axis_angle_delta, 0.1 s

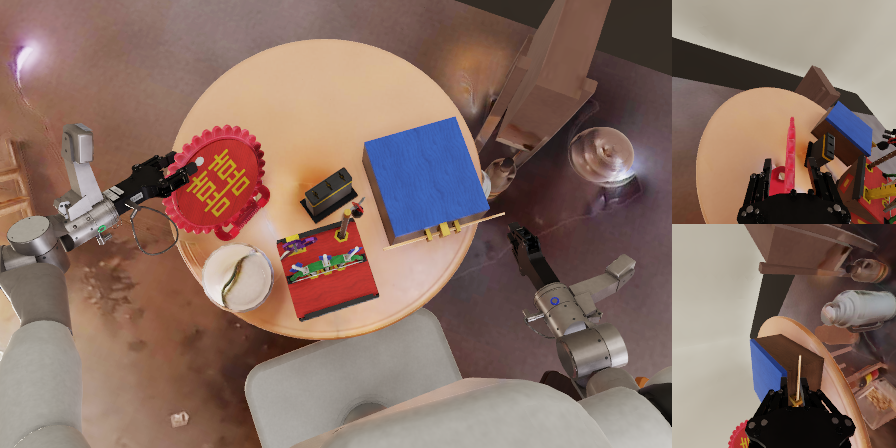R 254 -356 120, 86 -6 -50, -50 4 -87, 17. L 551 156 203, 35 -86 -38, -73 -50 46, 48. Camera 141 28 1176, 22 -8 -97, -35 -94 0

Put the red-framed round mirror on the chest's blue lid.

right position: -0.5 0.1 0.4; rotation: 0.12 0.51 -0.85 0.2; gripper: 1.6
left position: 0.1 -0.2 -0.1; rotation: 0.65 0.67 0.36 0.1; gripper: 4.8
